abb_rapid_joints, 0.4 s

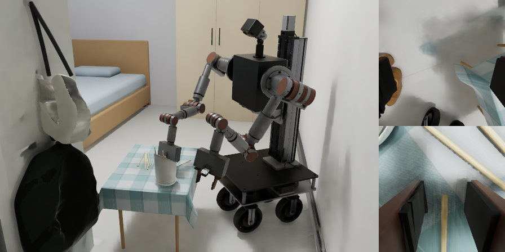R joints -54 106 78 -54 -5 78 5, 511 -16 21, 20 11 -97, 43 -90 -1, 30. L joints -112 -104 78 -118 19 122 -30, 460 444 160, 24 0 -97, 60 -78 15, 72. Camera 988 1678 923, -32 -88 -34, -94 34 0
T_ROB_R: MoveAbsJ [-54.4,106.0,78.4,-54.4,-5.2,78.3,5.4], vmax, fine, tool0;
T_ROB_R: g_MoveTo 29.8;
T_ROB_L: MoveAbsJ [-112.5,-103.8,77.9,-118.0,19.3,121.6,-29.9], vmax, fine, tool0;
T_ROB_L: g_MoveTo 71.9;

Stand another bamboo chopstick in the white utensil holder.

T_ROB_R: MoveAbsJ [-53.7,105.2,76.7,-54.2,-3.5,78.3,6.6], vmax, fine, tool0;
T_ROB_R: g_MoveTo 30.3;
